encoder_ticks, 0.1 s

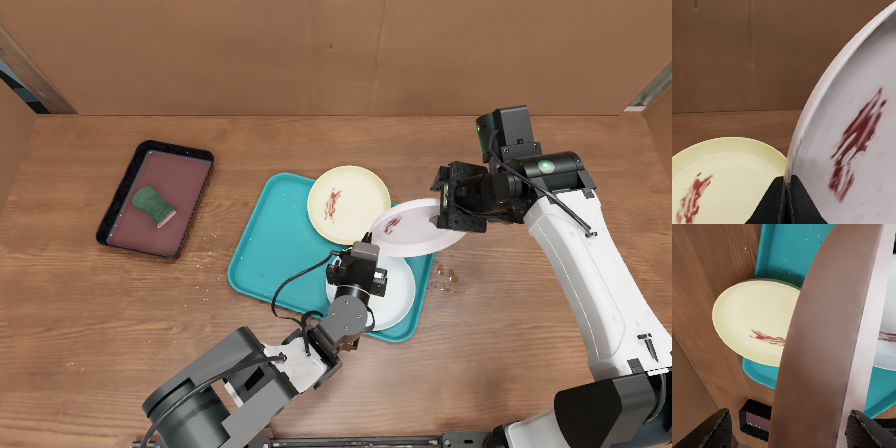R joints 9 100 96 -64 -18 104, 389 -137 230, 30 35 -89, -95 8 -29, 52. L joints -50 107 33 70 -34 -6, 352 -25 169, 96 -28 -5, -28 -96 8, 3. Camera 77 46 859, 40 -2 -91, -2 -100 1
2152,3184,3136,1320,1843,3232,52,1484,3261,2426,2846,1666,1985,3

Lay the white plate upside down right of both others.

2158,3182,3129,1327,1850,3236,11,1484,3261,2426,2846,1666,1985,0
